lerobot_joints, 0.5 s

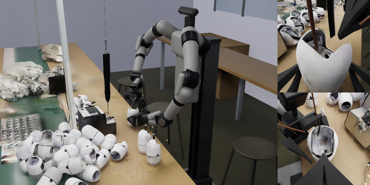R joints -31 63 -76 -114 28 -6 -10, 323 -27 101, 31 81 -49, 93 -36 0, 0. L joints -35 41 -94 -76 37 -45 -4, 334 16 52, 39 -89 -23, -92 -40 0, 81. Camera 930 1692 857, -33 -88 -34, -94 35 0
{"right_j1.pos": -30.6, "right_j2.pos": 62.8, "right_j3.pos": -76.0, "right_j4.pos": -114.3, "right_j5.pos": 28.4, "right_j6.pos": -6.1, "right_j7.pos": -9.9, "right_grip.pos": 0, "left_j1.pos": -34.9, "left_j2.pos": 40.8, "left_j3.pos": -94.4, "left_j4.pos": -76.1, "left_j5.pos": 37.1, "left_j6.pos": -45.2, "left_j7.pos": -3.7, "left_grip.pos": 90}

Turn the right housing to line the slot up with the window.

{"right_j1.pos": -30.5, "right_j2.pos": 62.7, "right_j3.pos": -76.0, "right_j4.pos": -114.2, "right_j5.pos": 28.2, "right_j6.pos": -6.0, "right_j7.pos": -9.9, "right_grip.pos": 0, "left_j1.pos": -35.0, "left_j2.pos": 40.9, "left_j3.pos": -94.5, "left_j4.pos": -76.1, "left_j5.pos": 37.3, "left_j6.pos": -45.1, "left_j7.pos": -3.5, "left_grip.pos": 90}
